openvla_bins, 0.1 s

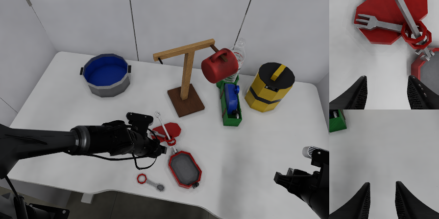R 321 159 505, 20 -8 98, 95 27 -17, 25. L -44 124 670, 29 29 91, 94 11 -33, 43. Camera 716, 0 -53 -85

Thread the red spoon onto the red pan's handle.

128 128 128 128 128 128 67 122 136 127 136 140 145 111
